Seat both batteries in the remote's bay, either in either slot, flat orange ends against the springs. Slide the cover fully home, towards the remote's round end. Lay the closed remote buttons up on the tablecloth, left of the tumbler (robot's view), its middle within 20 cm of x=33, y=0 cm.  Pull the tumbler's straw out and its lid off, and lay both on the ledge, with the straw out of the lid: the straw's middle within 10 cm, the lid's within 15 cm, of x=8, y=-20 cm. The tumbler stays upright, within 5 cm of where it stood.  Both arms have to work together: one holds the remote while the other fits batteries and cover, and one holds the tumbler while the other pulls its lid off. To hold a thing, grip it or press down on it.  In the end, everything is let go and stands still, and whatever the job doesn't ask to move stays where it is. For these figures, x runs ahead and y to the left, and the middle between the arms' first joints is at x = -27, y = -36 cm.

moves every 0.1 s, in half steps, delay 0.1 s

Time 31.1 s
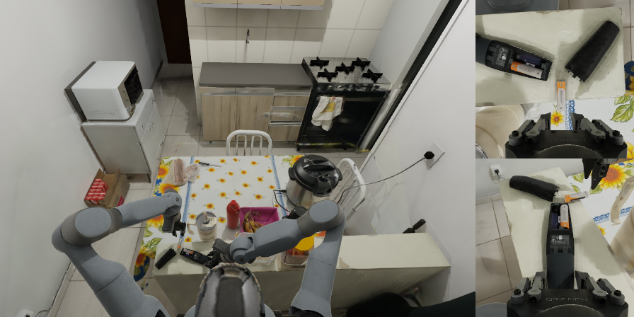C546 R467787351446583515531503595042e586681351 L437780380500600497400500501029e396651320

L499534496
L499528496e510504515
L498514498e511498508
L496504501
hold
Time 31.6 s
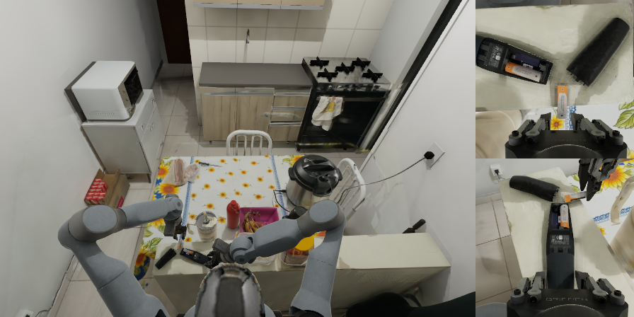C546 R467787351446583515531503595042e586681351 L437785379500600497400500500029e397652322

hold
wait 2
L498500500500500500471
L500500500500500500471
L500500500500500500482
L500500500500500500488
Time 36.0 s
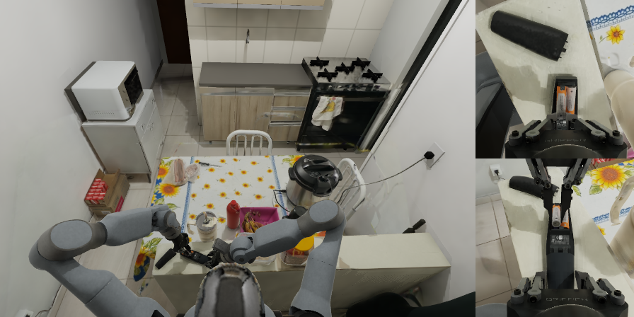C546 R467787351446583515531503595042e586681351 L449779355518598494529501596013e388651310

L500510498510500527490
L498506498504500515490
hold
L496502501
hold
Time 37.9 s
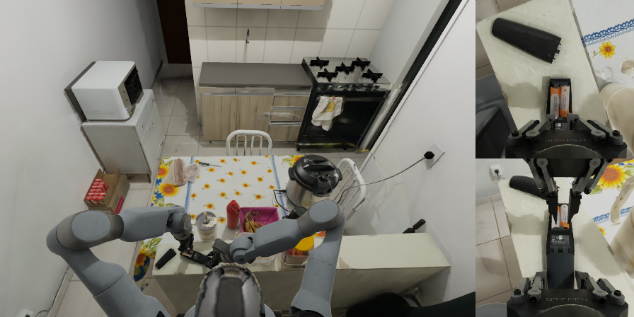C546 R467787351446583515531503595042e586681351 L450779357506600498529500596017e398644314

L504502497
L504502497
L504502497
L504500497
L504500497
L504502497
L504502497
L504482497500494500540
L502462498500486500540
L475464496500462498530
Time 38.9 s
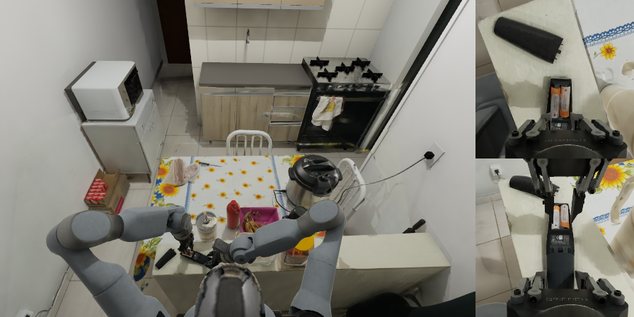C546 R467787351446583515531503595042e586681351 L450776357505600499524500597047e395645311

L450480494499440496511
L434496490499424494500
L432498492501416494500
L430500491501414496500e480488438
L432500490501416496500e503472445
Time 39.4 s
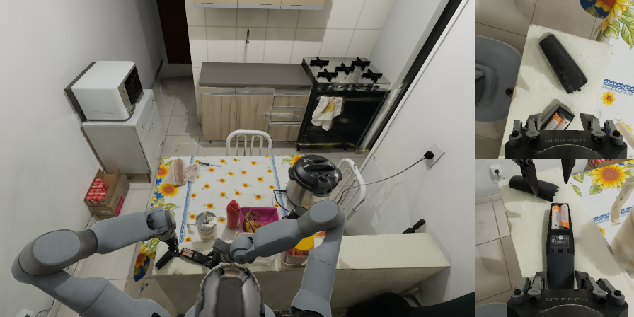C546 R467787351446583515531503595042e586681351 L435774357509599504454500589057e385646298

L430506491502430500500
L440514491502442498500
L470526492500470498500e524482508
L495534497500492498500e545472540
L501522496
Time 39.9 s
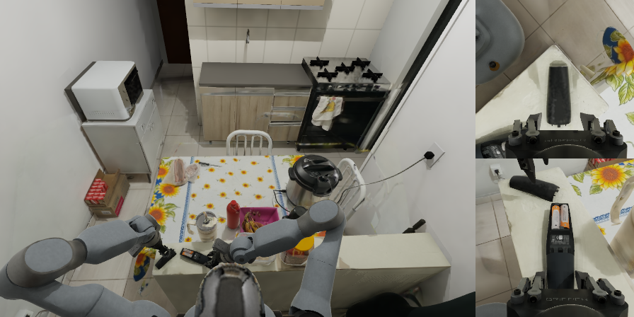C546 R467787351446583515531503595042e586681351 L424778357507599509422500563057e386642292

L501508496
L504500501
L504500501
L504500501
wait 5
L499502496
L497504492
L494504491e530480508
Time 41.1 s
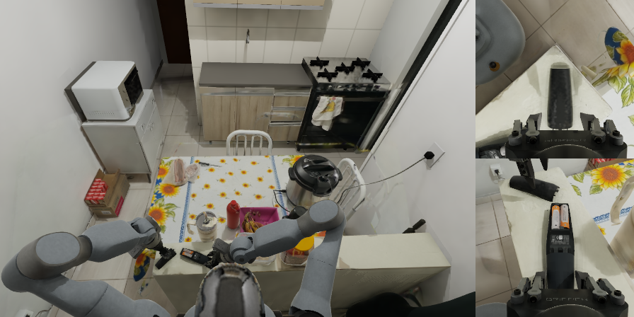C546 R467787351446583515531503595042e586681351 L424780356507599509422500563057e389640295

L495504493500498500500e536474511
L494504489
L496508490
L497508496
L498510498e514496514
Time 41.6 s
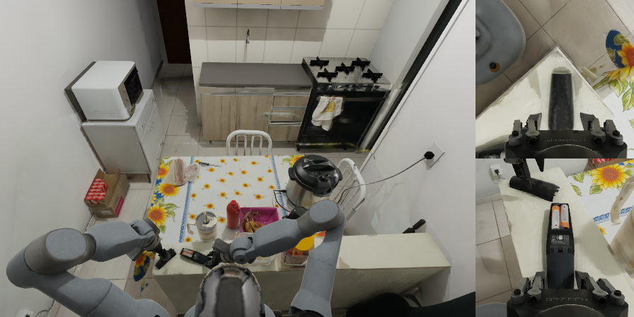C546 R467787351446583515531503595042e586681351 L423781354507599509421500562057e393638296

L498510498e516494514
L497510496
L497506496
L498506498
L498508500
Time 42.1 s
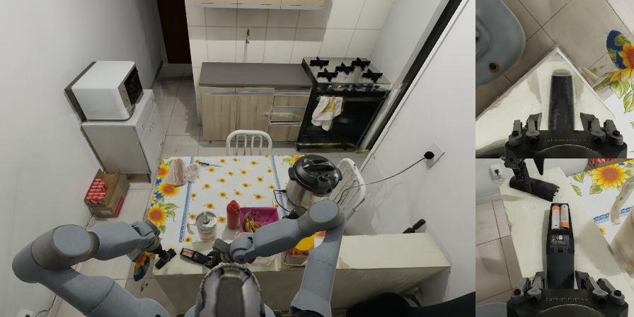C546 R467787351446583515531503595042e586681351 L423783354507599509421500562057e395638299

L500510498
L500510500
L500508500
L500504500
hold
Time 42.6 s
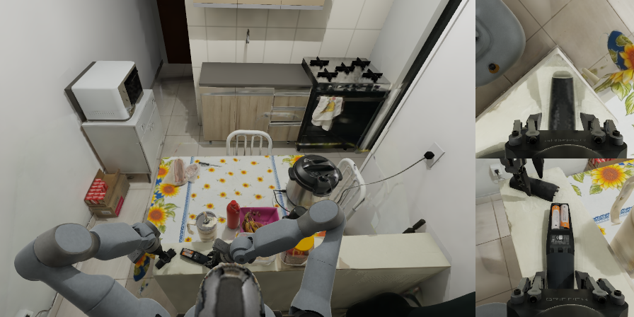C546 R467787351446583515531503595042e586681351 L423785354507599509421500562057e394639300

hold
hold
L498500502500500500467
L498500502500500500467
L500500500500500500476
L502500498500500500486
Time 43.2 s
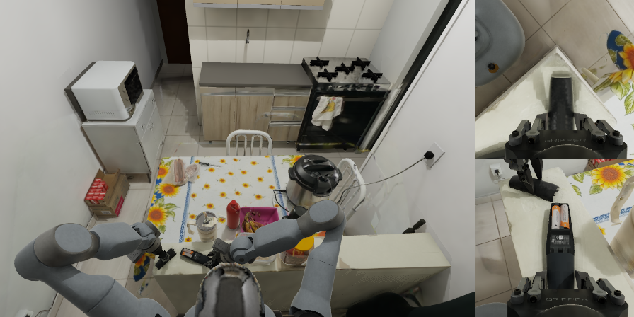C546 R467787351446583515531503595042e586681351 L423785354507599509421500562039e394638299

L502500498500500500486
L500500500500500500486
L500480500
L500460500
L517450505500526502490
L535452507497552505490
L549472515497570507490e542482524
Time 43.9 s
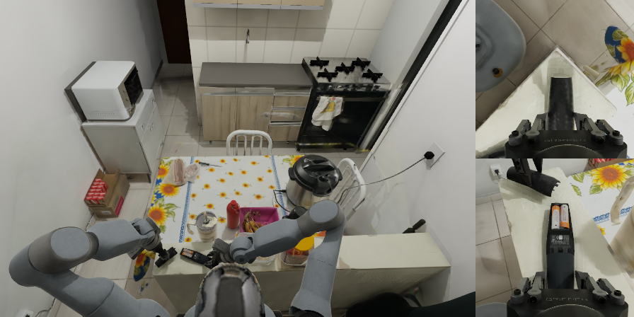C546 R467787351446583515531503595042e586681351 L427776353508600506435501576039e398635298

L555492518499582506490
L559502513497584505490
L557502515499582506490
L555502516501576506490
L556500511501570506490
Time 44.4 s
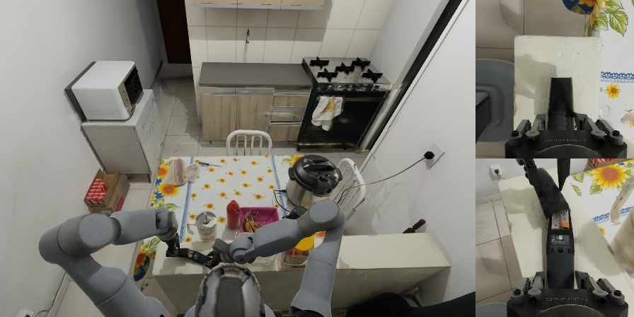C546 R467787351446583515531503595042e586681351 L440776356504600500505500600039e408633307

L544500511501548504490
L534500509500530502490
L515502506500514502490
L507500503
hold
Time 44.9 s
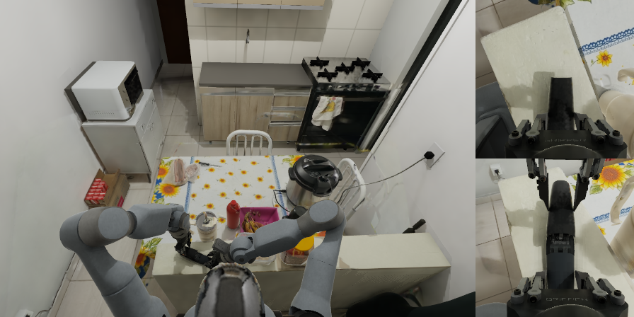C546 R467787351446583515531503595042e586681351 L446776358502600500531500595039e415633313

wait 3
L510510496
L519520493
L515522492
L507520495
L502512498e489510510
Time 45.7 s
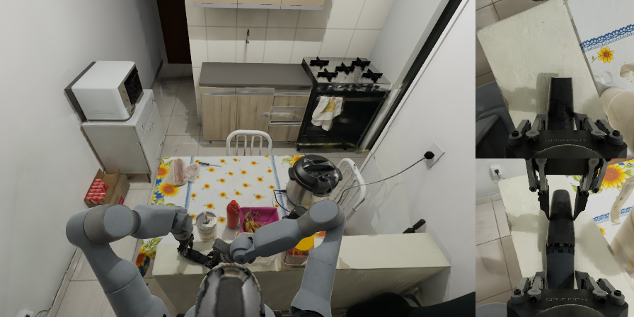C546 R467787351446583515531503595042e586681351 L448779357501600500531500595039e416635315

L502504498e488506504
hold
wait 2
L500502498
L499506496500498498490
L503510495
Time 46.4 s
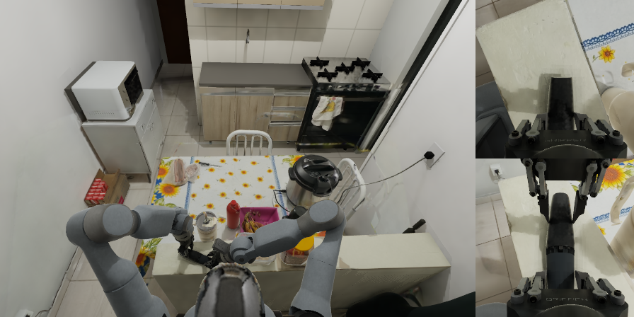C546 R467787351446583515531503595042e586681351 L449780357502600500530500595039e415636316

L506510497
L508508497
L505502495
L509500494
L511498492
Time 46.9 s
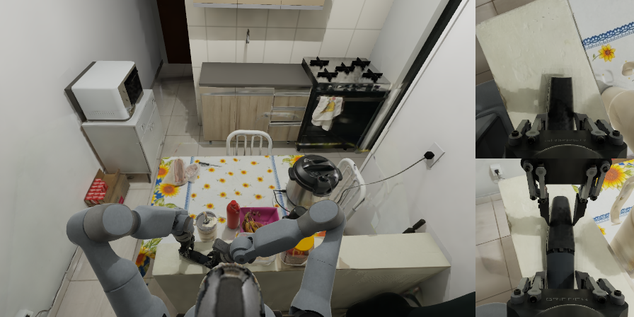C546 R467787351446583515531503595042e586681351 L450781356502600500530499596039e414636317

L513500494
L512502496e493508505
L514506496e491510507
L515506494
L515500494
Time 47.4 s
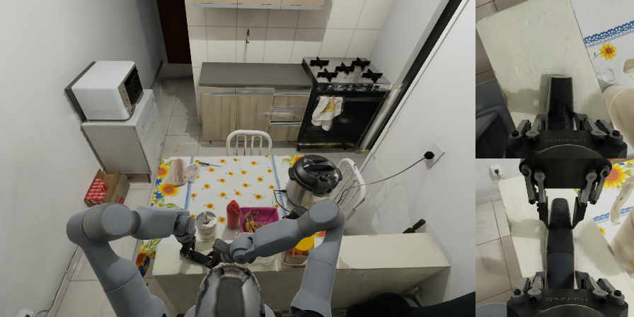C546 R467787351446583515531503595042e586681351 L451781356501600500529500596039e414637317

L515500494
L515500494
L515498494
L515498494
L500500500500500500490
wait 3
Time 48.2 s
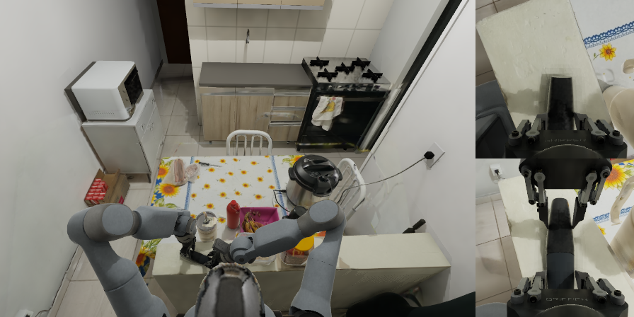C546 R467787351446583515531503595042e586681351 L451781356500600500529500596039e414636317

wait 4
L506500499
L510500496
L512500496500502498490
L515500496
L517500493497502496490
L519500493
L517500493
L517498493e488506502
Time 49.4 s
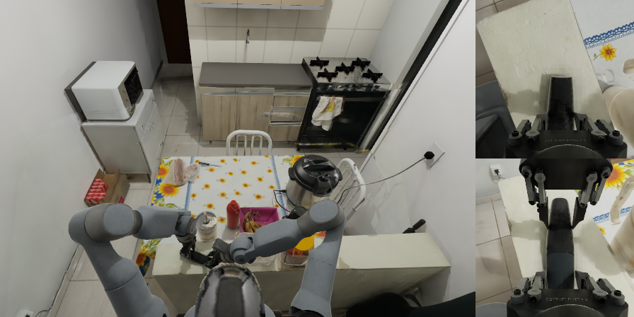C546 R467787351446583515531503595042e586681351 L451781356500600500529500596039e415636317

L517498493e488506500
L517502493
L500500500500500500490
hold
L500500500
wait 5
L500498500500500500526
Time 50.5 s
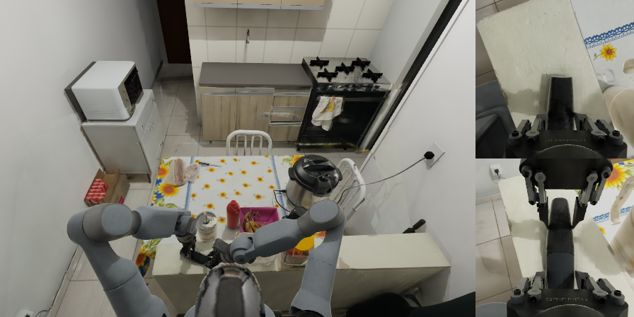C546 R468787351446583515531503595042e586681351 L451781356500600500529500596039e414637317

L500500500500500500526
L500500500500500500520
L498500500500500500506
hold
hold
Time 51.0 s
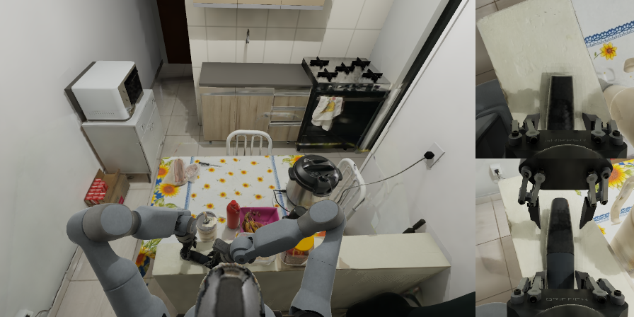C546 R467787351446583515531503595042e586681351 L451781356500600500529500596064e412636315

hold
L498476500
L498452500
R500476500 L475436508498494488500
R500454500 L449432508494490477500
R495408507507490519490 L414430518492482461500
R493380509512478537490 L400430520492478447500
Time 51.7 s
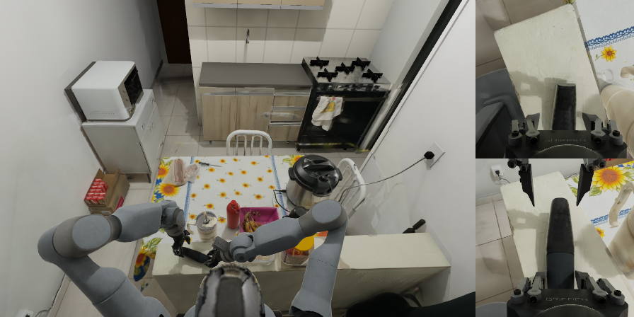C546 R467778350442580514527503596042e592680347 L442765355517598494525501597064e399638301

R499370518512474551490 L404414523492470438500
R496370525512468561490 L424396522494468434500e402570414
R501376534504468564490 L468382517499470429500e426566418
R503380542500468567490 L502378510501468429500
R499378547498470565490 L531378501503470429500
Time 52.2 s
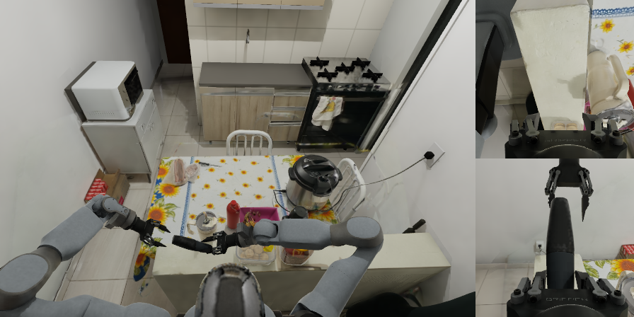C546 R466745353407535492492502600042e612686336 L428739357573568501498500600064e374654278

R499378547494470562490 L542380495505472430500
R497384543492474554490 L551382488510476434500
R494398541490480542490 L552384486510478438500
R494424529494488525490 L562400492510480448500
R496448523500496510490 L569418499510484458500
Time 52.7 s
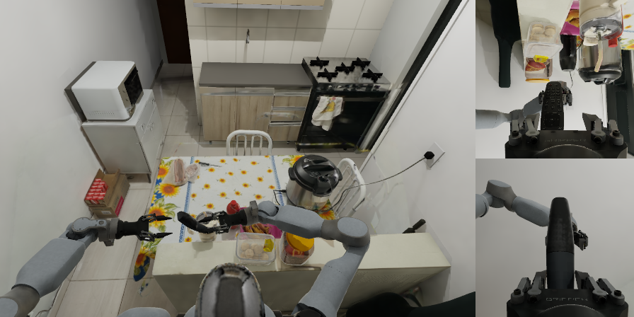C546 R467719361405493469469502595042e609697340 L439711356596516525475500597064e366665261

R500472510 L578446504506492477500
R499488504 L579470512501498492500e482536503
R500496500 L564486510e479542509
R500496500 L546492507
R500496500 L523498504
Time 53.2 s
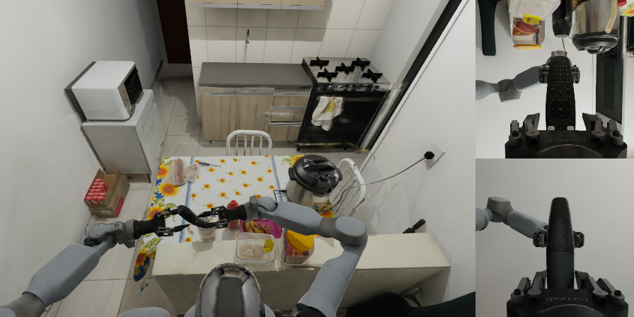C546 R467716363405492469468501595042e608697341 L456704358596505529471500596064e364670258

R500496500 L508500501
R500496500
hold
hold
hold
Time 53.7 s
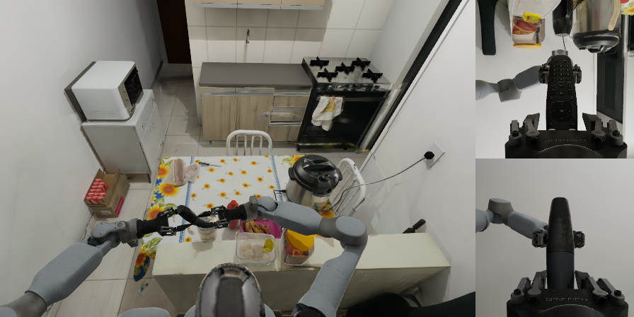C546 R467716363405492469469501595042e608697341 L457704358596505529471500596064e363671259

hold
L500500500500500500461
L500500500500500500461
L500500500500500500472
L500500500500500500481
L500500500500500500481
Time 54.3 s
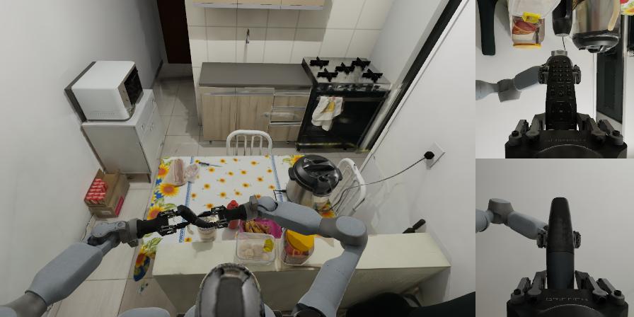C546 R467715362405492469468501595042e608697341 L457704359596505529471500596045e363671259

L500500500500500500481
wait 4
R500500502500500500522
R500500502500500500522
R500500500500500500517
R500502500500500500505
hold
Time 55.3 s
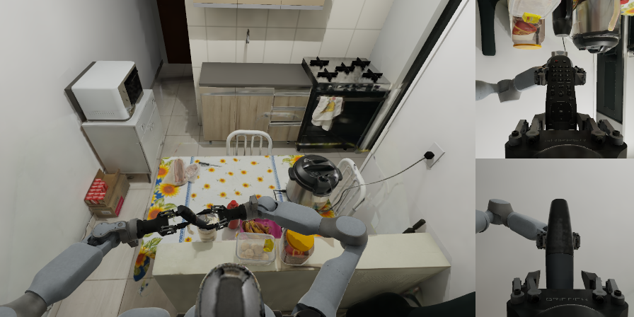C546 R467715363405491469469501595062e609697340 L457704358596505529471500596045e364671259

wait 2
R521504507 L475498494
R542506512 L451498485
R577512537503510483500 L421512498500504510490
R601514549509516466500 L404526507497508519490
R613502561514522445500 L407556551493514535490
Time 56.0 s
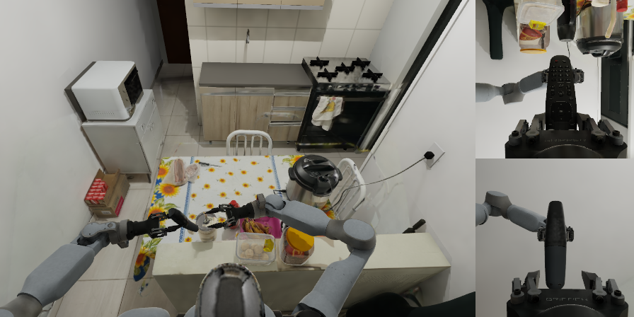C546 R481718368404504474474502596062e614692334 L443706356596511524476500597045e365669262

R609502564515526431500 L424580583492522550490
R594506568515528427500 L423582603495528561490
R578522573508528424500 L416590612497536573490e564406701
R529546566505524430500 L414610621500544591490e615362731
R485560561502522437500 L419628628506552602490e648384736
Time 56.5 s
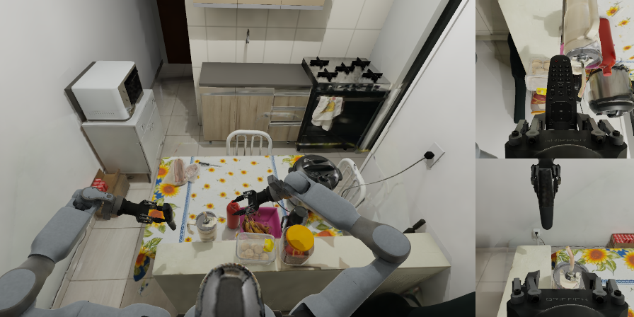C546 R500723386424565499501503600062e616671324 L425727377578563498504499600045e370668288

R460574545498516448500 L431622612515548595490e641430674
R452570540497514458500 L427618588520542586490
R462554530499508478500 L436622569527542581490
R473540518499500494500e442470519 L444628557532544576490
R490520512e460464500 L453634534531540568490
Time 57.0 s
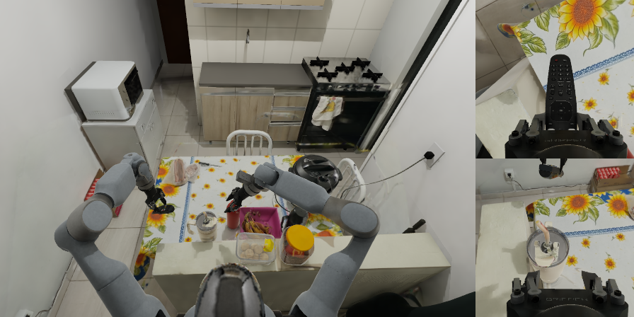C546 R489738395445584503511504599062e597659334 L410758402504600501546497589045e400651323

R503508508 L459640525532536562490
R505500505 L469644509530532550490
Re480474491 L478642501527530540490
Re476468488 L485636492514518524490e576552573
R504502501 L494634491504508510490e571568576
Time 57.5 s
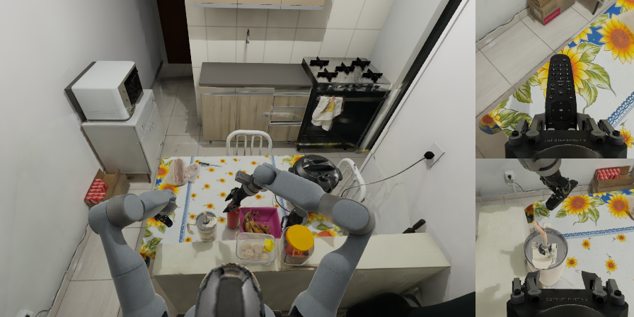C546 R489739396447585503511503599062e591653333 L403794406469590531568498573045e416655336

L488618500501502506490
L490612502
Re476472488 L497580507
Re472468486 L499552506e520544523
L498522510e518518513
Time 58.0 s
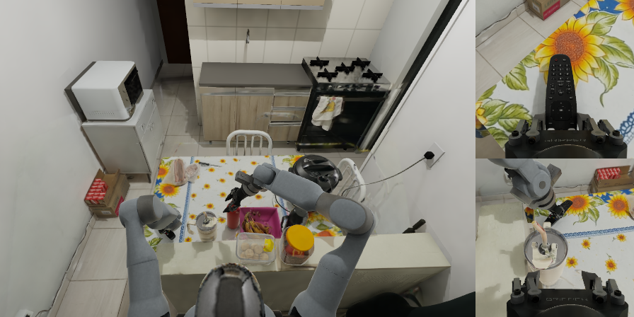C546 R489739396447585503511503599062e589650332 L402819406467589532568499573045e423670348

L497504507
L497496505
L499498504
L499498504
L499498504
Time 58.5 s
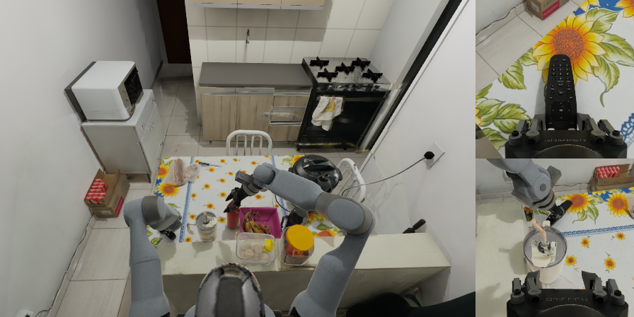C546 R489739396447585503511503599062e587649332 L402819406467589532568500573045e425672349

hold
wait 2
L498502500
L498506500
L500510498
L500508500
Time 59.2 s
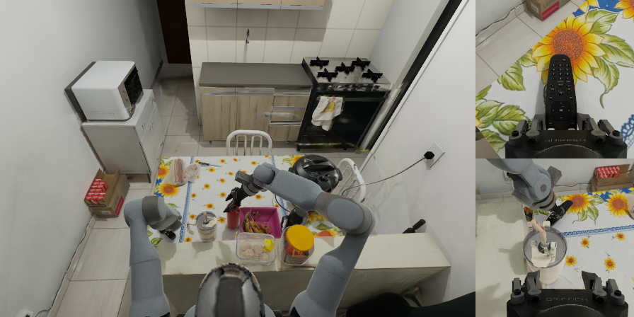C546 R489739396447585503511503599062e587649331 L402820407466589532568500573045e425673349

L500508500
L500508500
L502510500
L502508500
L500500500
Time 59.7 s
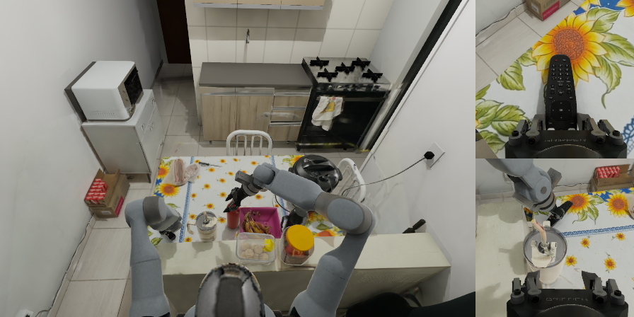C546 R489739396447585503511503599062e587649331 L401822407466588532568500573045e425674350

L500500500
hold
hold
hold
hold
L500500498500500500518
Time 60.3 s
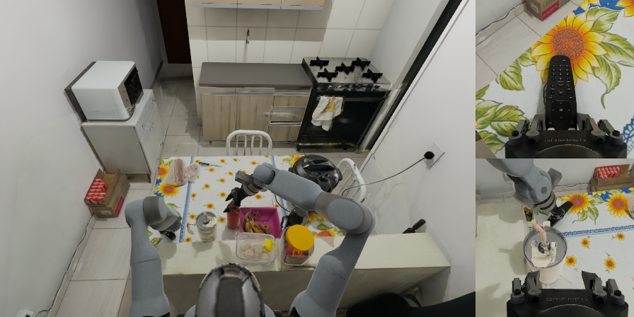C546 R489739396447585503511503599062e587648331 L402822407466589532568500573045e425674350

L500500500500500500518
L500500500500500500515
L500500500500500500505
hold
hold
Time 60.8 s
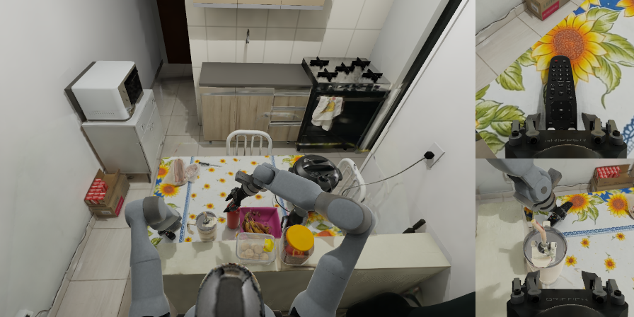C546 R489739396447585503511503599062e587648331 L401822407466589532568499573062e425672349

hold
L500476500
L500452500
L515414494498498498500
L533392481495496495500
L557380477474476466500
L572382466454458438500
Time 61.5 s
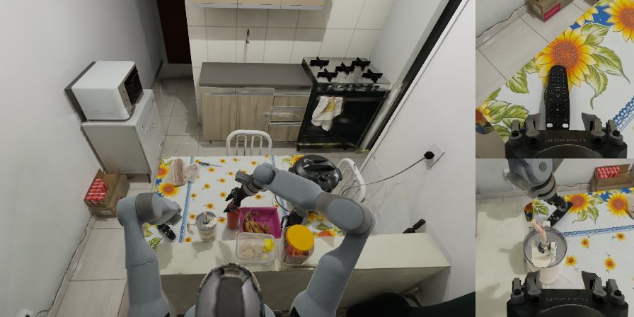C546 R489739396447585503511503599062e587648331 L409801401475595518562501579062e420661341

L561376499460450425500
L559390503465450420500
L552408498473450419500
L558416493479450416500
L562424484486450413500e372570433
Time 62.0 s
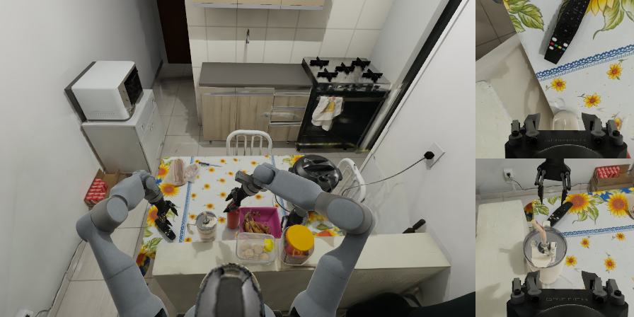C546 R489739396447585503511503599062e587648331 L425773398548587490519500598062e394666328

L568430479492450412500e373574413
L584434465500454411500
L595436459506456412500
L602436452510462422500
L604438451514466433500e441580410
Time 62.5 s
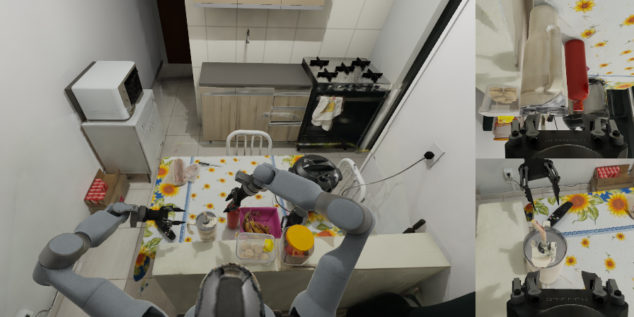C546 R489739396447585503511503599062e587648331 L442759390593528525474498597062e368683307

L583450461508482460500e463560435
L558466467499498484500
L529476491
L509494494e497506492
Le497506492
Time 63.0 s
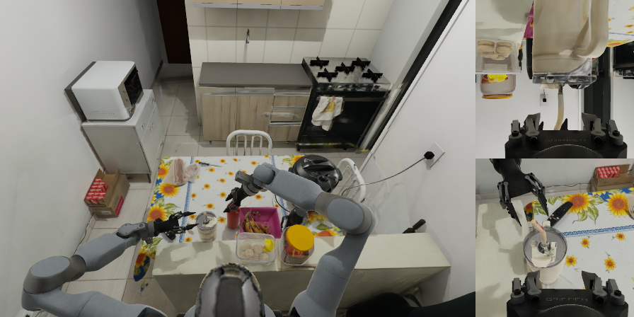C546 R489739396447585503511503599062e587648331 L454752384594510533467500594062e362692297

hold
hold
hold
hold
L517502505500500500478
L530502509500500500478
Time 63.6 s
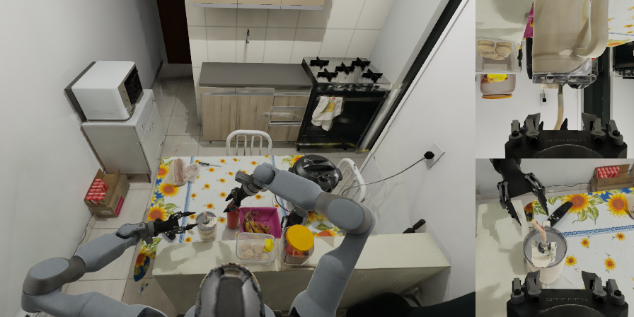C546 R489739396447585503511503599062e587648331 L455752385594510534466501594056e362693297

L547500513502500500485e505510521
L551500518e506516523
L544498511
L532500509
L515502504
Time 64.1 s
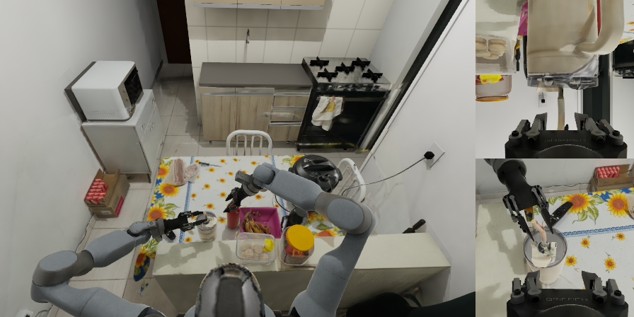C546 R489739396447585503511503599062e587648331 L466753388594510534466500594041e364694302

L504498501e497512494
Le494512491
hold
hold
hold
